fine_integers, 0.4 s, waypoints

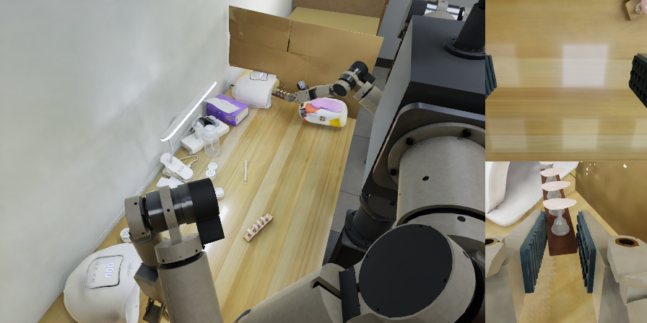R 393 -471 66, 64 -50 -58, -62 -79 0, 19. L 389 439 129, 0 -2 -100, 1 -100 2, 76. Camera 166 607 786, 27 -65 -71, -93 -38 0
39288,-47051,6568,24159,-8344,12465,1914,38873,43879,12912,31222,177,37,7560

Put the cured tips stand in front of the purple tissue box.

37342,-42401,7665,24374,-7519,12926,568,38873,43879,12912,31222,177,37,7560
